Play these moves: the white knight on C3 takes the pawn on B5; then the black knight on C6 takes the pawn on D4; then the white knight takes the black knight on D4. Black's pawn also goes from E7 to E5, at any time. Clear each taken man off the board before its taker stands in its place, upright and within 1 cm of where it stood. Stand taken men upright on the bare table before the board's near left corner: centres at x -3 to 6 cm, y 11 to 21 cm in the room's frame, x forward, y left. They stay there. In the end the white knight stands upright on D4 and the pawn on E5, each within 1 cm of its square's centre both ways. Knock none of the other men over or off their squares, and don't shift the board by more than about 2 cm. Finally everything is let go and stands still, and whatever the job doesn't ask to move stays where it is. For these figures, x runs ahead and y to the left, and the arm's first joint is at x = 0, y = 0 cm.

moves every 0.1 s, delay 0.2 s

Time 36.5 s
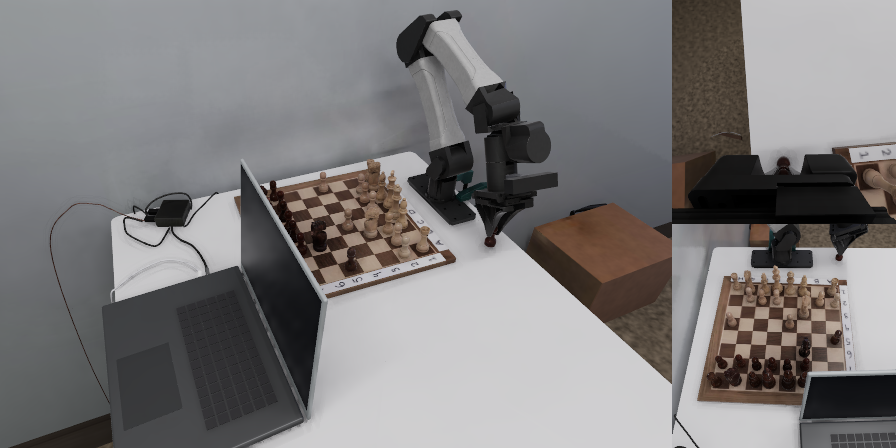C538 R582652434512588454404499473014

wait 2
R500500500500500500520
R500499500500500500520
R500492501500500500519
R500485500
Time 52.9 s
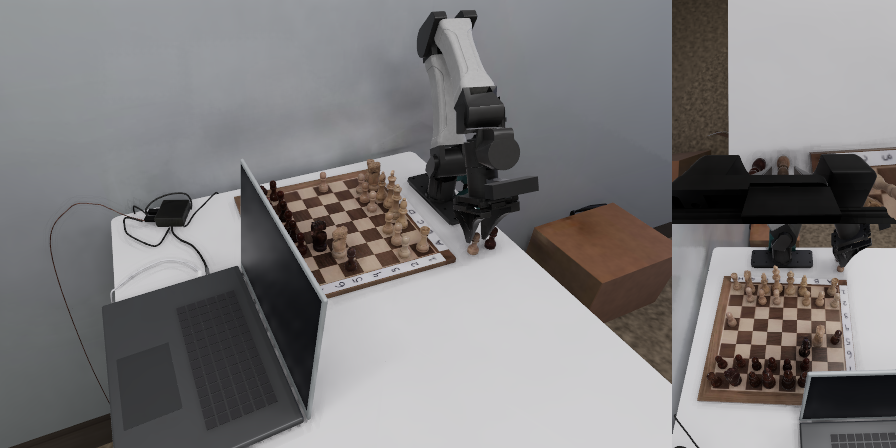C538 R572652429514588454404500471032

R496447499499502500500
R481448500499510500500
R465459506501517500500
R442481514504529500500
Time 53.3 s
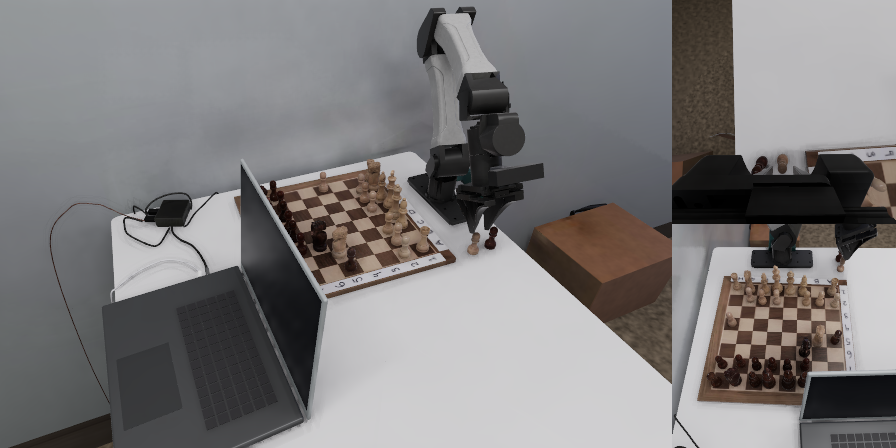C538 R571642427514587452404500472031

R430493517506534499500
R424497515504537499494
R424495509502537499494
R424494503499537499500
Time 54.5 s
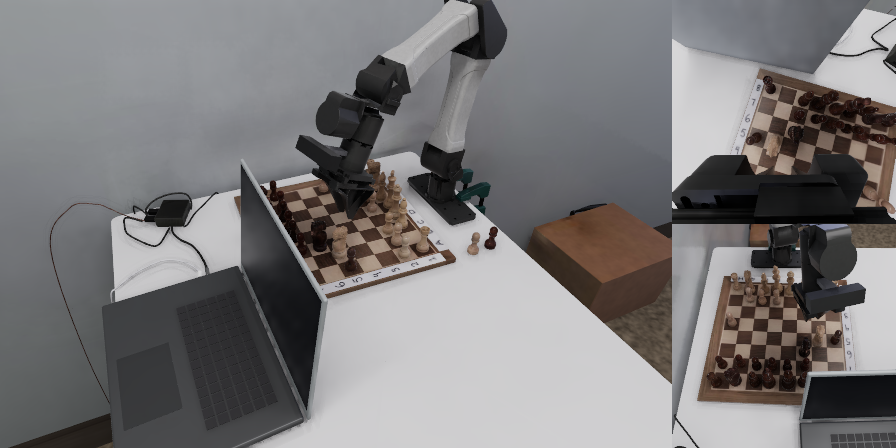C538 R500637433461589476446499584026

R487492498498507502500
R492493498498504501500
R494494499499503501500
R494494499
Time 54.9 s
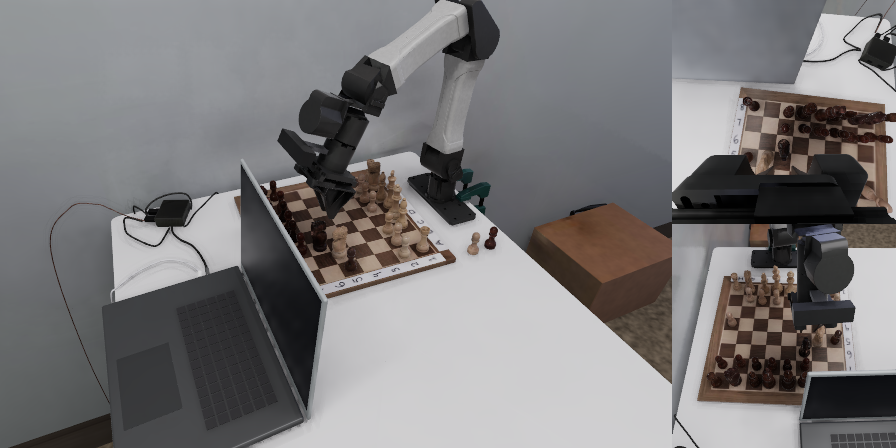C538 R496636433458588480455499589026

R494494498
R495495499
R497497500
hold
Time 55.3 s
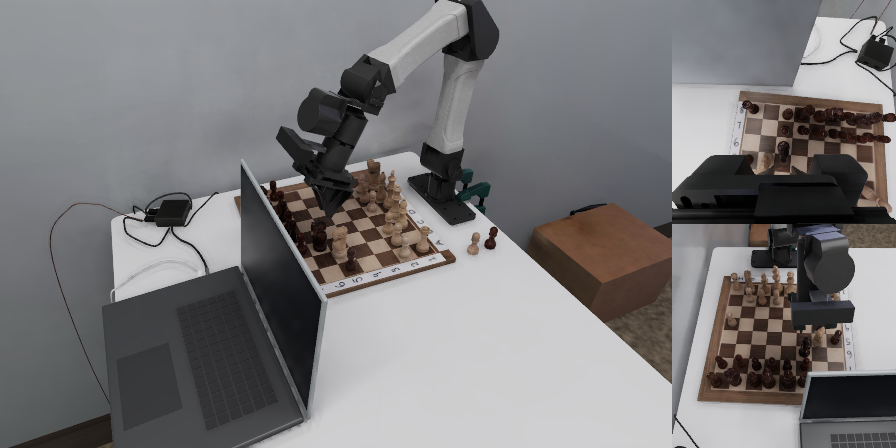C538 R494635432456588479456499590026

hold
R502501501
R502501501
R502501501
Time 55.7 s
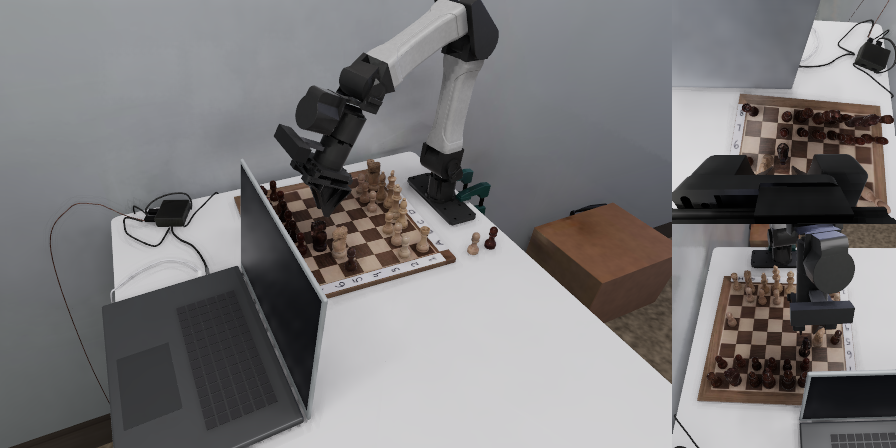C538 R494635432456588480457499590026

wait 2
R497502497500487500500
R493505495500474500500
R491512493499470500500
R491516490498470501500
R494522488497477502500
R496528489497484502500
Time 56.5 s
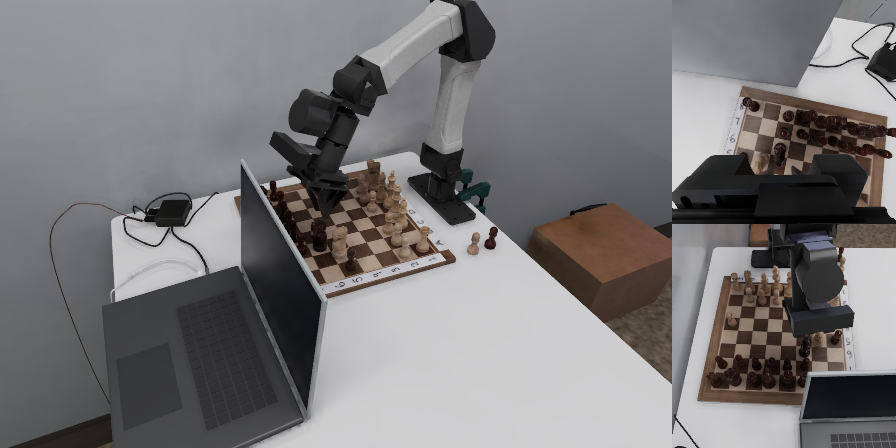C538 R492638433463589474441499581026

R499527492498490501500
R500523494498493501500
R499513494497495502500
R498506494497496502500
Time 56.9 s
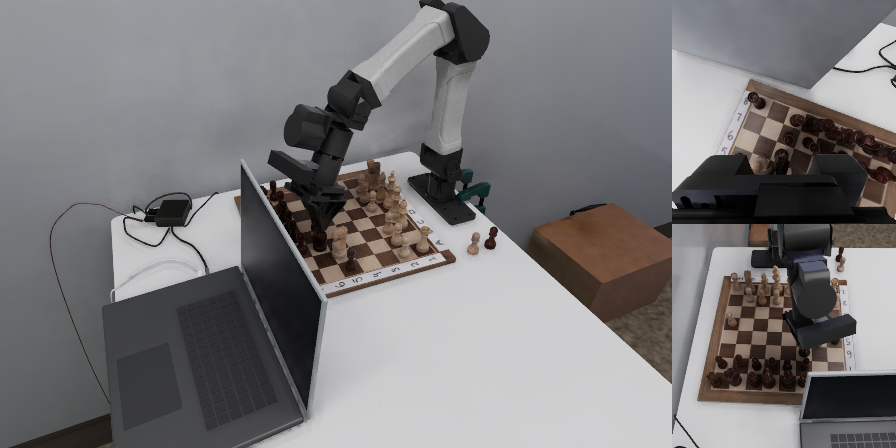C538 R492645432466589470433499574026

R499504495497496502500
R500504496498496501500
R501504496498497501500
R502505497498497500500
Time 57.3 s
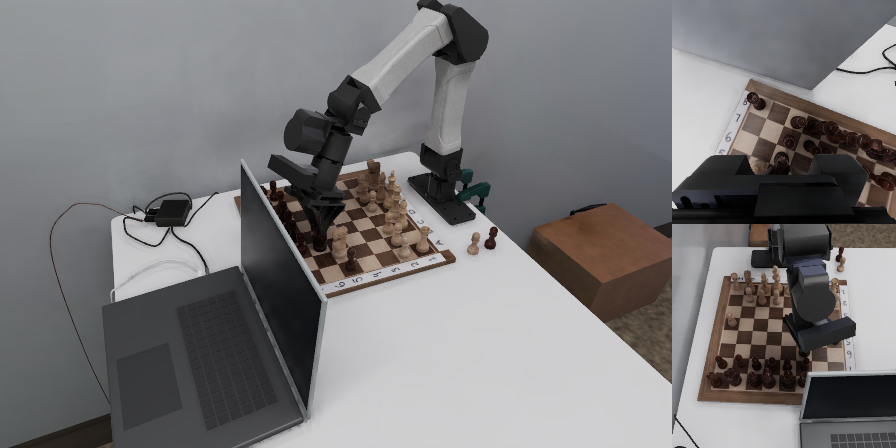C538 R491646431465588469433499574026

R502505498
R502503499
hold
hold
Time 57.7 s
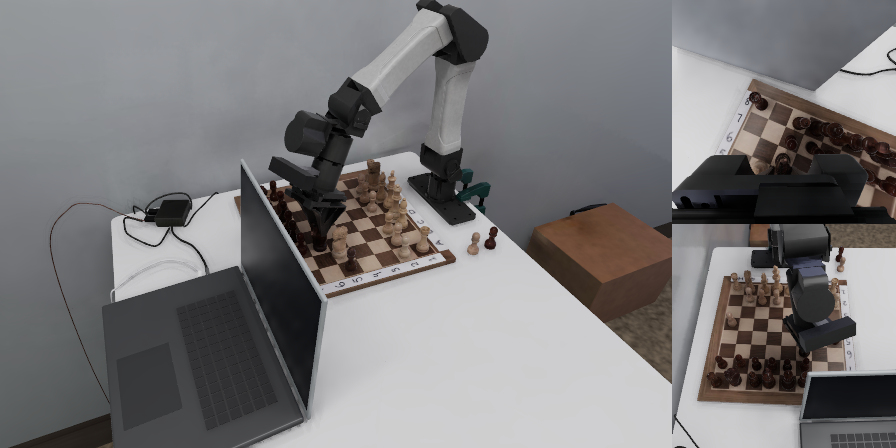C538 R491647431466588467431500572026

hold
hold
hold
hold
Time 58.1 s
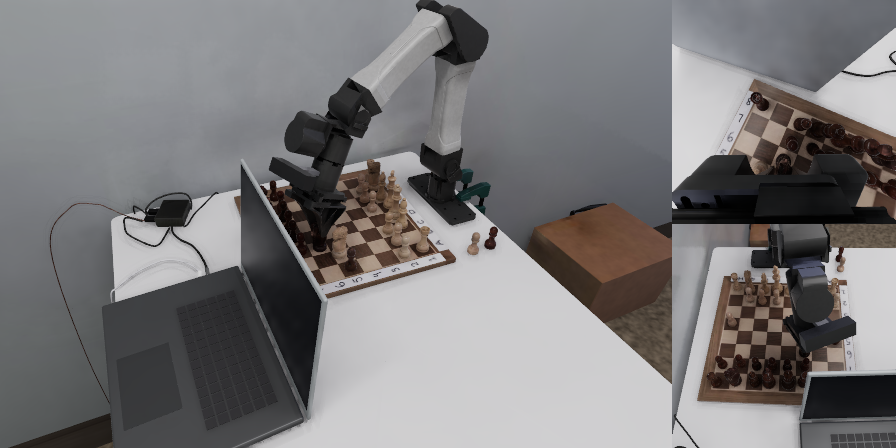C538 R491647431466588466430501572026

R500500500501500500481
R500500500501500500481
R500500500501500500489
R500500500501500500489
R500500500501500500489
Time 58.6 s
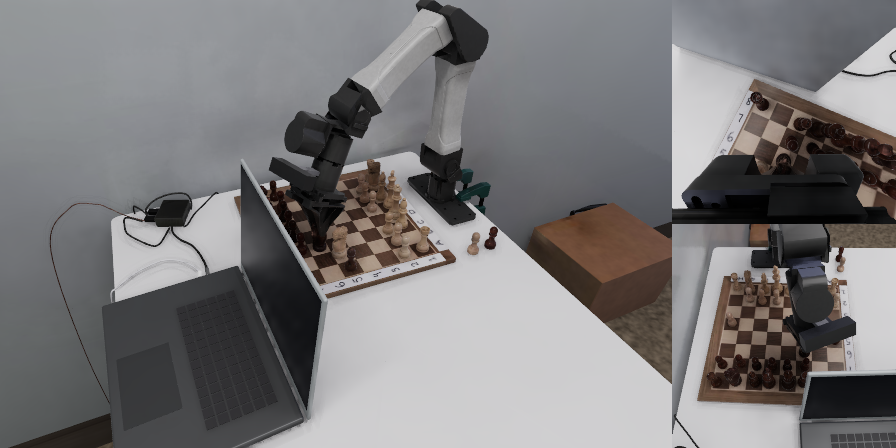C538 R491647431466588466430501572018

R501493501
R502485503
R510477512501503500490
R517468521500506501490
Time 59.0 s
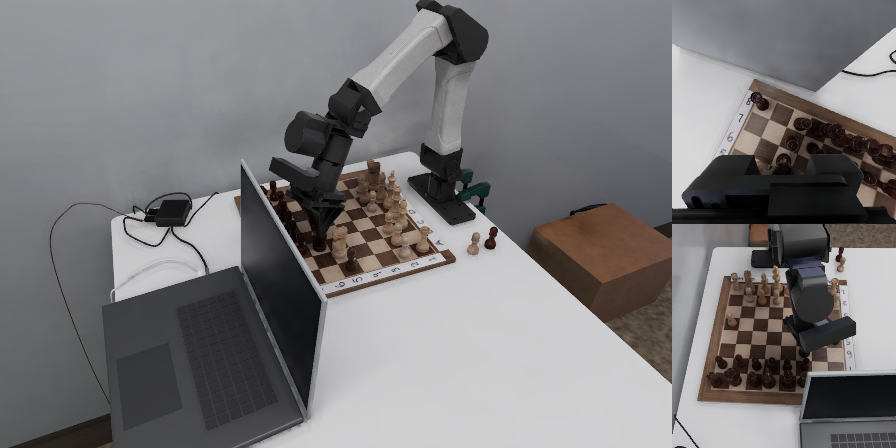C538 R492647431466588466430501572018

R527469533499509502490
R535477543499512502490
R538500542501512499490
R535516536502511496490
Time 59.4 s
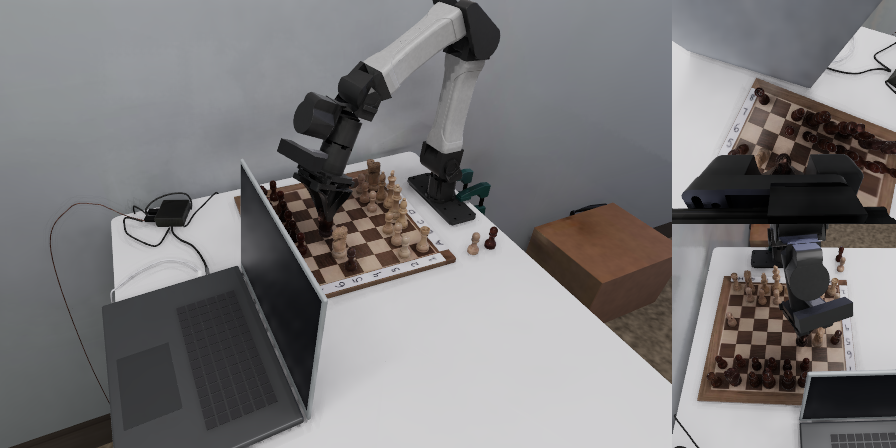C538 R496639436463586466433500574018

R522522521502508496490
R511521512501506498490
R501512504500504501490
R495505500498503503490
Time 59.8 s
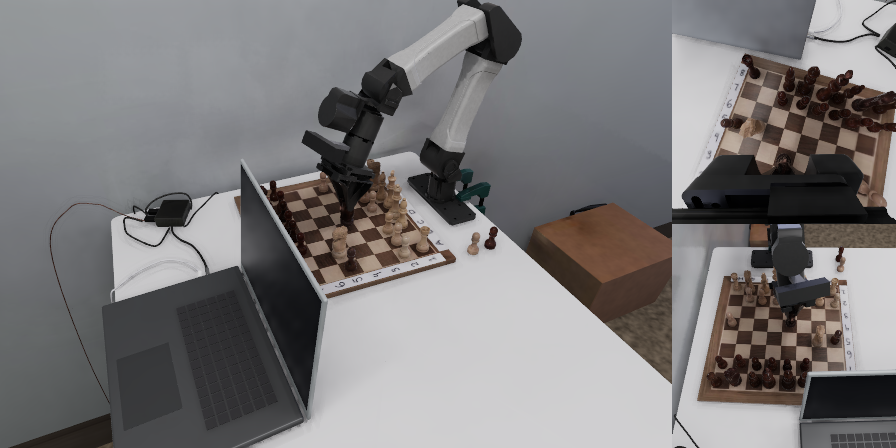C538 R507645447465589472439501579018

R492500499498503504490
R493498499498503504490
R495498499499503503490
R497499500499503502490
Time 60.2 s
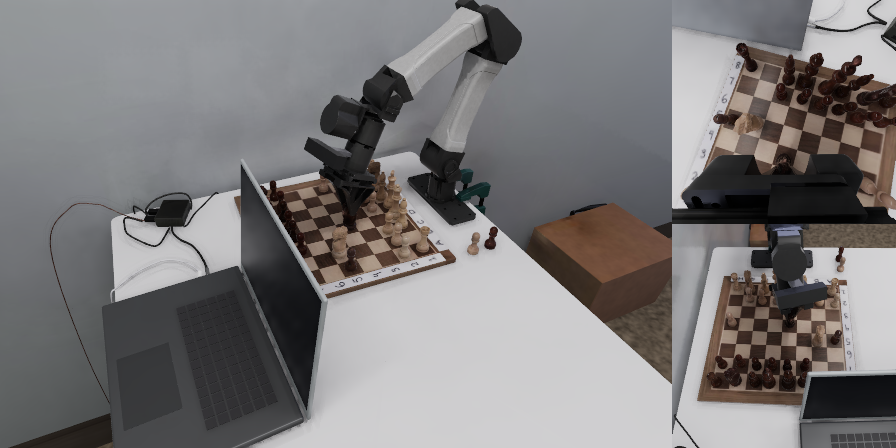C538 R507646447463589472440501580018

R497498500499503502490
R498499500
R498498500
R498498500
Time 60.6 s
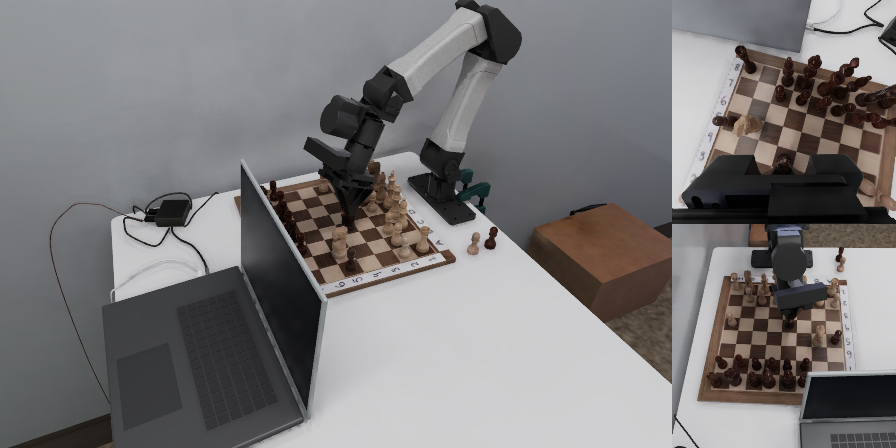C538 R507647447462588472441500580018

R498497500
R499498500
hold
hold
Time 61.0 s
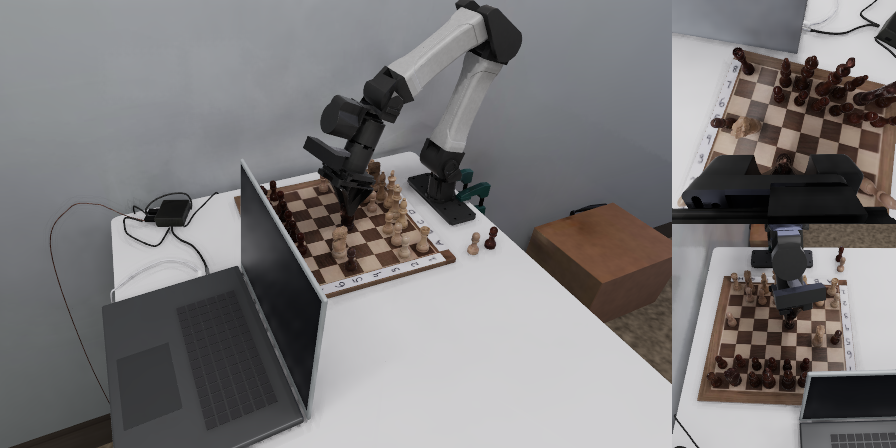C538 R506646447461588472442500581018

hold
hold
R501500500500499499514
R500499500500499499512
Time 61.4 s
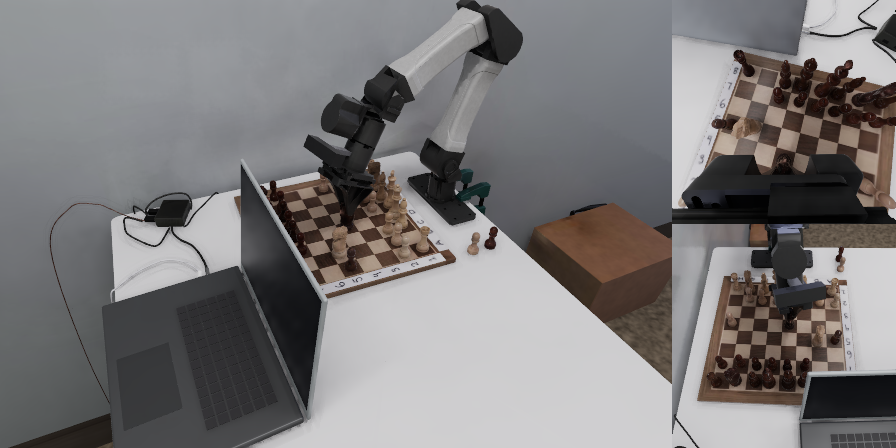C538 R506646447461587472442500581018

R500492500500499499511
R500485501
R500471500
R497459500
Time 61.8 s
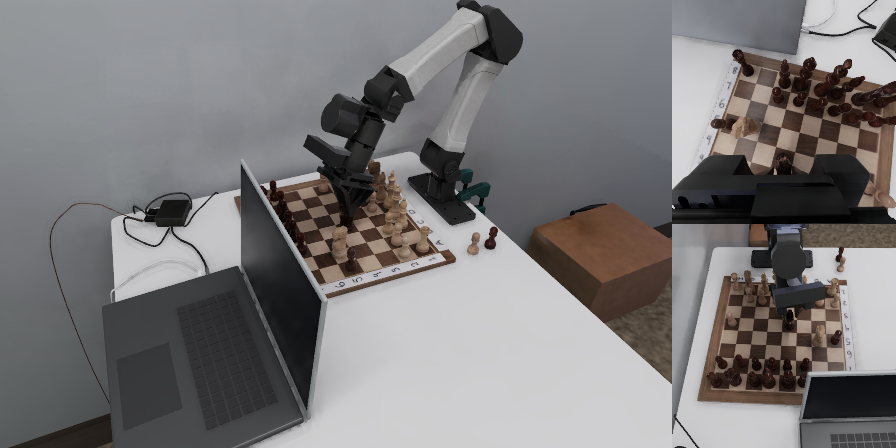C538 R506646447461588472442500582028

R486461499500503501500
R478472500500506500500
R462488501501511497500
R448500502502516495500
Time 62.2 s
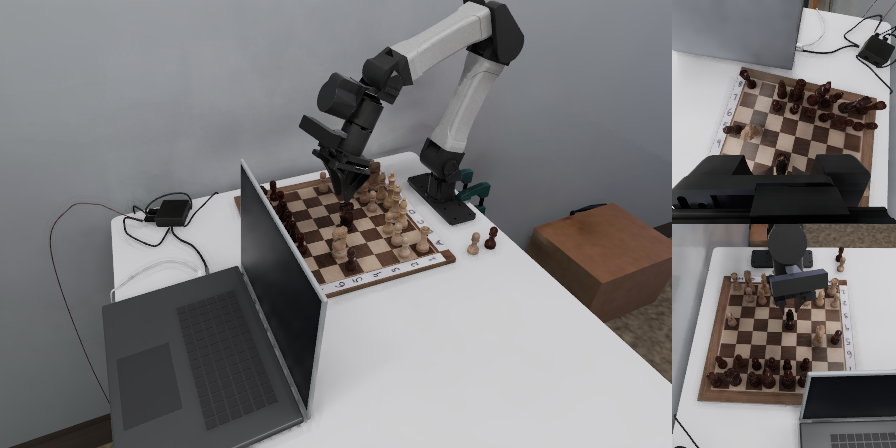C538 R501634446456585471444499583029

R442506501502518496500
R442507499501517499500
R454506498500513501500
R464507497499510502500
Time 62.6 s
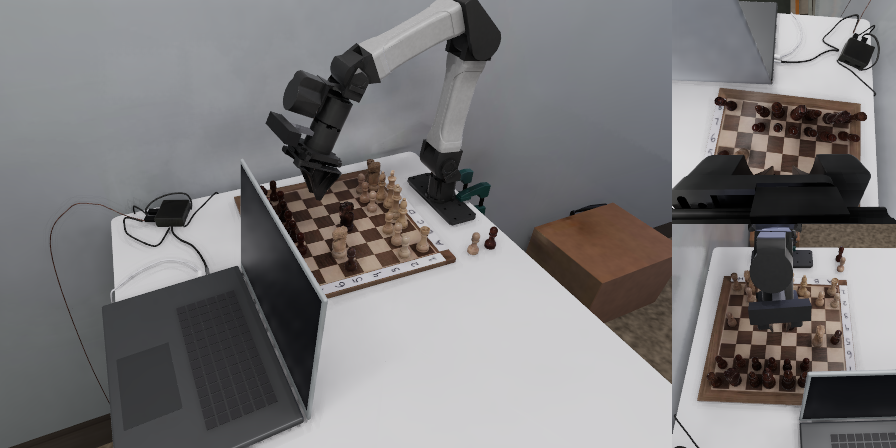C538 R486636447458589480458500591029

R478504498499507502500
R486501498499504502500
R490498498
R491497498
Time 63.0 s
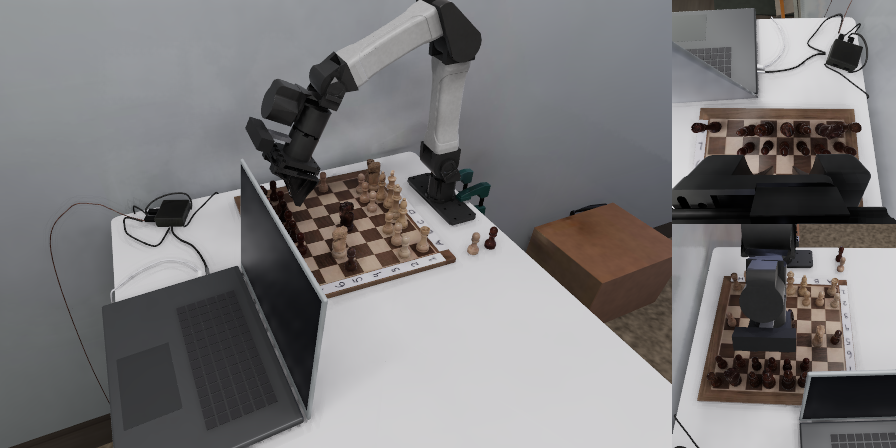C538 R479639447456588484465500594029

R492498498
R493498498
R493499498
R495500499
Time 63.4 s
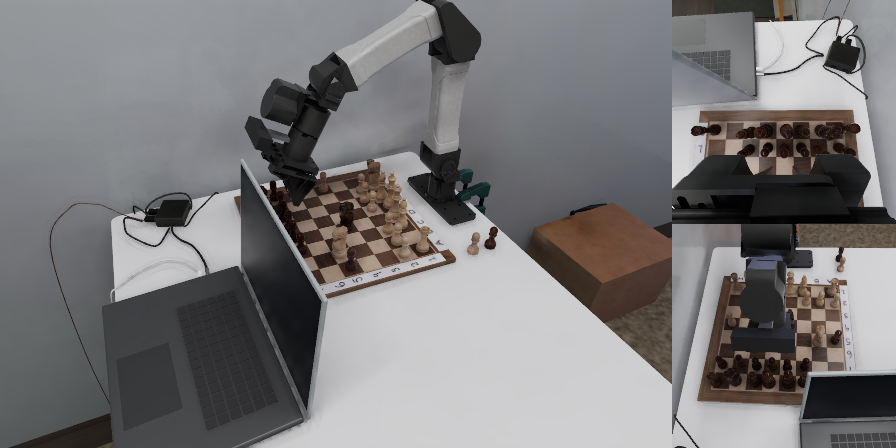C538 R478638446455588484466500594029

R498500499
hold
hold
hold
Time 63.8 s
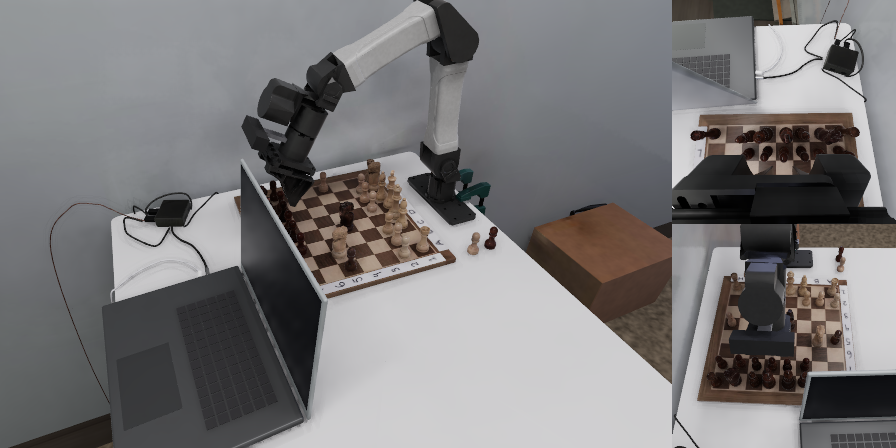C538 R476638446454588484466500594029

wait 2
R497508499
R493515498
R492526498
R492534498
R496530499
R501526501
R501515501
